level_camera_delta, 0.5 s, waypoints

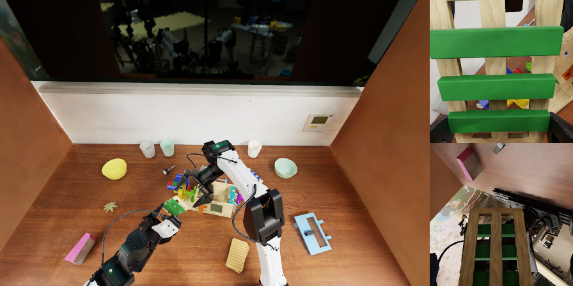R -86 654 348, -71 57 -41, 70 59 -40, 92. L -151 685 300, 32 25 92, 67 62 -40, 66. Camera 886, 2 73 69, 100 -3 0

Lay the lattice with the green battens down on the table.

R496489486499501504501 L500499501500500500493
